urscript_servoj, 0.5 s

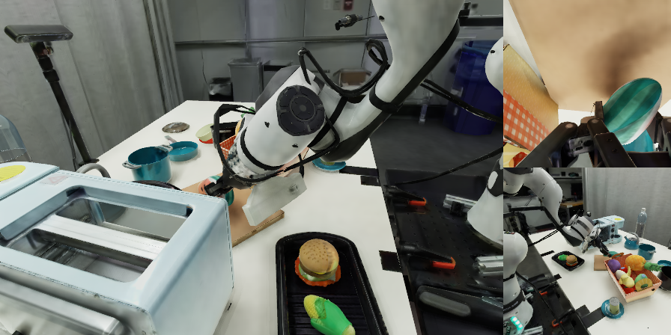R joints 69 39 -58 -129 -58 172 113, 604 77 68, 54 -43 -72, 55 83 -9, 42. Camera 386 580 431, 24 -84 -49, -97 -26 -4
servoj([1.1956, 0.6768, -1.0048, -2.2583, -1.0130, 3.0041, 1.9757])
rq_move(133)

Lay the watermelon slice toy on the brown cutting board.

servoj([1.2051, 0.7064, -1.0093, -2.2624, -1.0304, 3.0309, 2.0139])
rq_move(246)
